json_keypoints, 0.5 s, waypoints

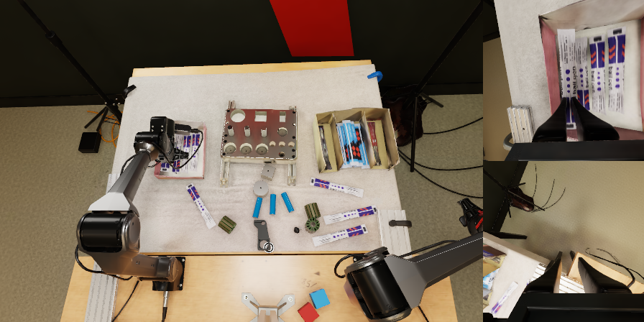R 90 -506 163, 13 -29 -95, -92 -40 0, 28. L 352 324 59, 23 25 -94, -4 -96 -27, 8. Camera -38 -1 955, 38 8 -92, 0 -100 -8
{"right": {"points": [75.5, -471.4, 276.7, 112.5, -496.8, 162.9, 68.4, -515.8, 162.9]}, "left": {"points": [324.5, 293.2, 171.9, 351.3, 309.9, 55.3, 352.5, 337.2, 63.0]}}

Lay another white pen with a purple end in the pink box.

{"right": {"points": [75.4, -471.6, 276.7, 112.9, -496.8, 162.9, 68.0, -516.2, 162.9]}, "left": {"points": [324.9, 301.8, 136.8, 353.0, 323.0, 21.7, 353.3, 342.3, 27.0]}}
